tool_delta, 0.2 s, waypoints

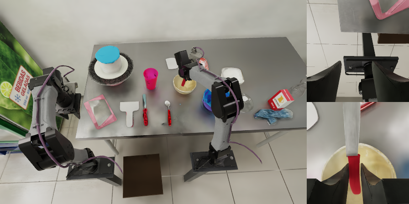R 207 779 661, 36 66 67, 86 5 -51, 18. L -380 710 349, -1 99 13, 100 0 7, 50. Camera 890, 0 86 52, 100 0 0

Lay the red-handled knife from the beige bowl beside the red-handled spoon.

R536487462511505505482 L500500500500500500499
